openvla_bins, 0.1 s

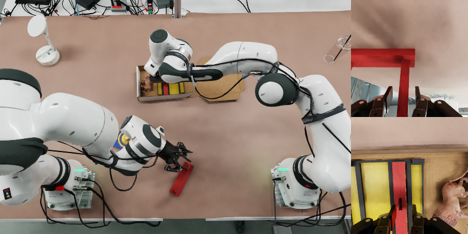R -67 -206 1132, -1 32 95, -100 6 -3, 30. L 49 216 937, 67 56 49, 47 -83 30, 40. Camera 1037, -1 -34 -94

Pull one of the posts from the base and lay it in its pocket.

132 133 123 127 128 127 85 128 128 128 128 128 128 114
